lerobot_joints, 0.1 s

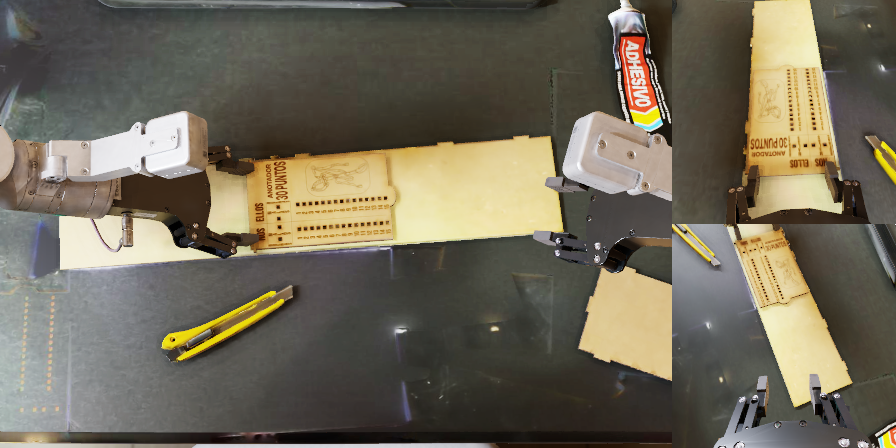R joints 3 69 -19 -117 24 28 49, 353 -173 119, 24 60 -76, 96 -24 11, 38. L joints -41 50 72 -82 -32 0 -48, 390 104 18, 7 -78 -62, -100 -9 0, 62. Camera 140 9 871, 26 0 -97, 0 -100 0
{"right_j1.pos": 2.8, "right_j2.pos": 68.9, "right_j3.pos": -19.2, "right_j4.pos": -117.3, "right_j5.pos": 24.2, "right_j6.pos": 28.2, "right_j7.pos": 48.9, "right_grip.pos": 54, "left_j1.pos": -41.4, "left_j2.pos": 50.2, "left_j3.pos": 71.6, "left_j4.pos": -81.7, "left_j5.pos": -32.5, "left_j6.pos": 0.1, "left_j7.pos": -47.7, "left_grip.pos": 88}

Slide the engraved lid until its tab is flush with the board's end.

{"right_j1.pos": 2.8, "right_j2.pos": 68.9, "right_j3.pos": -19.2, "right_j4.pos": -117.3, "right_j5.pos": 24.2, "right_j6.pos": 28.2, "right_j7.pos": 48.9, "right_grip.pos": 54, "left_j1.pos": -42.0, "left_j2.pos": 46.5, "left_j3.pos": 72.2, "left_j4.pos": -82.8, "left_j5.pos": -31.7, "left_j6.pos": 3.7, "left_j7.pos": -45.2, "left_grip.pos": 88}
